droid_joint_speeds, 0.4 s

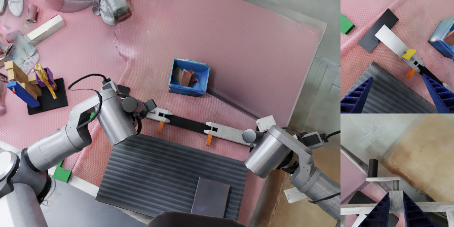R joints -48 -53 50 -108 -33 105 30, 388 -337 101, 24 -54 -81, -91 -41 0, 25. L joints -48 47 -35 -109 48 94 -2, 433 170 138, 35 0 -94, 57 -79 21, 100. Camera 137 17 1105, 31 4 -95, 13 -99 0

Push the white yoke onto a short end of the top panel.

[0.03, -0.15, 0.23, -0.27, -0.22, 0.17, 0.72, 1.00, 0.14, 0.26, 0.09, -0.15, 0.33, 0.02, -0.39, 0.00]
